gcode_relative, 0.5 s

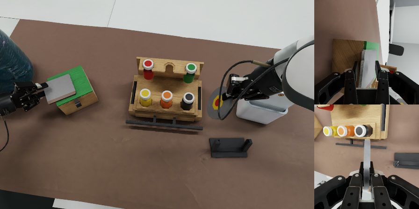R 464 -146 277, 5 43 -90, 2 -90 -43, 10. L 502 485 103, 72 -60 -36, 28 -23 93, 38. Camera 181 24 777, 42 4 -91, 13 -99 1

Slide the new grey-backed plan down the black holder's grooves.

T1 G91 G1 X0.3 Y0.2 Z0.3 A0.0 B0.0 C0.0 S0.0
T2 G91 G1 X0.0 Y-0.8 Z-0.1 A0.0 B0.0 C0.0 S37.6
